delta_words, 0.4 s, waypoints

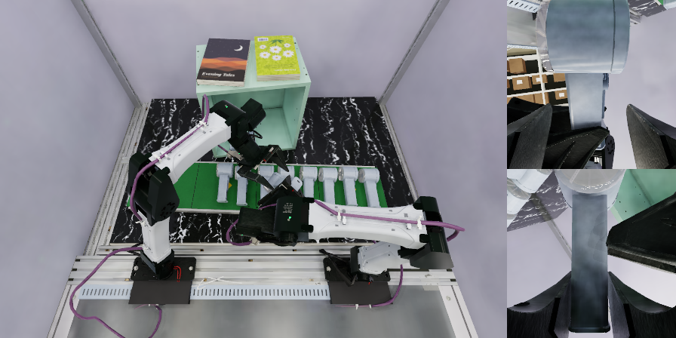R 94 600 305, 7 61 79, -70 -54 47, 30. L 63 614 329, 58 73 -36, 63 -13 76, 68. Camera 853, -1 86 51, 100 1 0

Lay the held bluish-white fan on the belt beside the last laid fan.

R right 0 close 30 L right 19 down 15 near 13 tipaway 0 open 1
